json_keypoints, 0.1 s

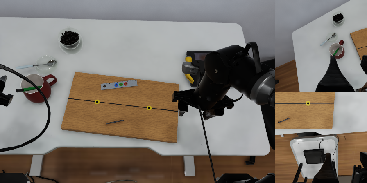R 206 -185 249, -10 5 -99, -12 -99 -4, 61. L 253 303 354, 72 4 -69, -28 -90 -34, 45. Camera -10 -8 844, 42 -4 -91, -1 -100 4
{"right": {"points": [219.0, -191.4, 368.1, 211.3, -145.2, 250.5, 201.7, -225.1, 247.3]}, "left": {"points": [166.8, 298.2, 437.1, 244.2, 273.9, 342.8, 262.3, 332.6, 365.2]}}

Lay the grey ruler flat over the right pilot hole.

{"right": {"points": [240.3, -167.3, 353.9, 232.1, -122.5, 235.9, 214.5, -200.3, 234.6]}, "left": {"points": [196.9, 285.3, 426.4, 273.9, 258.3, 332.6, 296.3, 314.1, 357.6]}}
